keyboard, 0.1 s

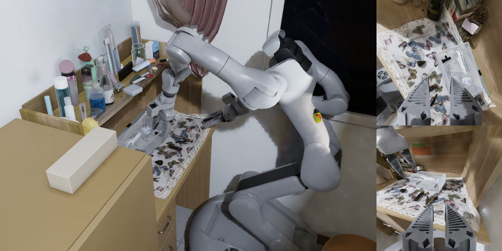R 92 999 1490, -84 53 11, 13 1 99, 38. L -142 962 1347, -23 97 12, -63 -24 74, 69. Camera 1090, 0 56 83, 100 0 0

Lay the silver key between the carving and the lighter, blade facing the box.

-
